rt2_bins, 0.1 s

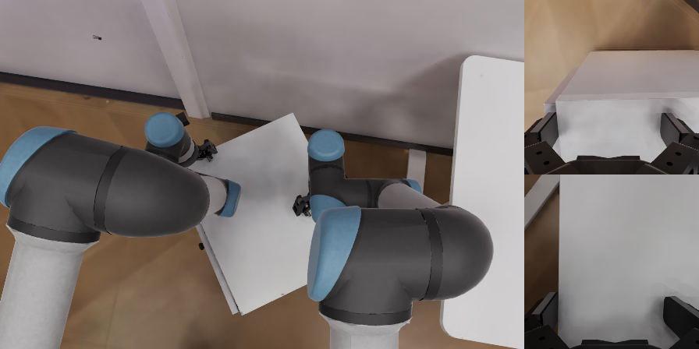R 552 -53 -277, -29 -13 -95, -55 83 5, 85. L 608 301 -273, 0 -8 -100, 56 -83 6, 85. Camera 320 69 989, 23 4 -97, 16 -99 0

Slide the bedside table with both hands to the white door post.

0 127 130 128 128 128 126 1 129 129 128 128 128 126 0
